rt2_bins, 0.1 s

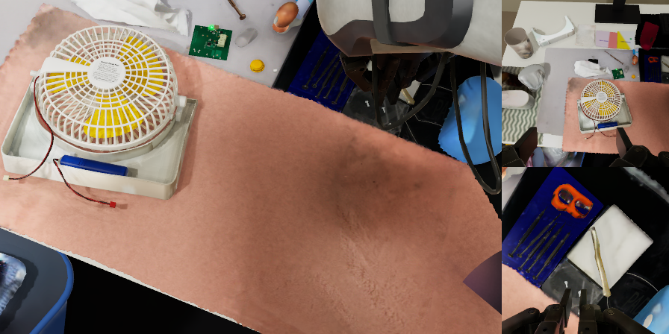R 584 -10 34, -1 1 -100, 53 -85 -1, 13. L 348 363 398, 50 0 -87, 1 -100 0, 88. Camera -3 2 860, 47 11 -88, 31 -95 4

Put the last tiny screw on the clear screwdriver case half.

0 123 125 135 128 128 128 217 128 128 128 128 128 128 0
